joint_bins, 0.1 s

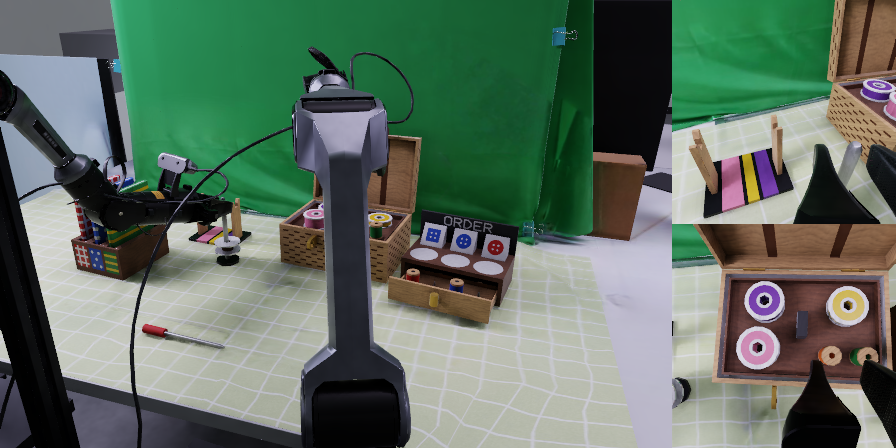R joints 24 120 -110 -13 59 31, 500 -127 165, 48 0 -88, -5 -100 -2, 33. L joints -22 110 -45 -1 -46 1, 455 119 122, 90 -35 -25, -36 -93 0, 33. Camera -370 -413 490, 87 31 -39, 34 -94 0

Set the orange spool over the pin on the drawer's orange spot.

128 132 124 128 132 129 86 128 123 131 129 132 127 90
